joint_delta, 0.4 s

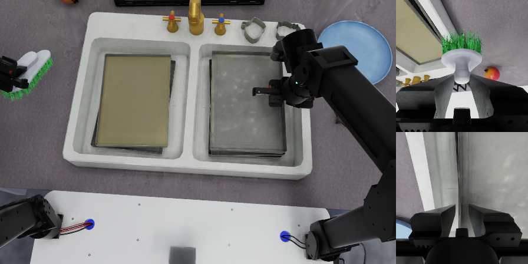R joints 14 93 68 -53 2 15, 319 -214 80, 17 4 -98, -4 100 4, 22. L joints 22 71 75 -67 23 36, 287 344 221, 51 -21 -83, 35 94 -3, 23. Camera -14 -32 816, 31 2 -95, 7 -100 1

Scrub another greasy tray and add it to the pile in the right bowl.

R502496526466514504502 L500500500500500500477
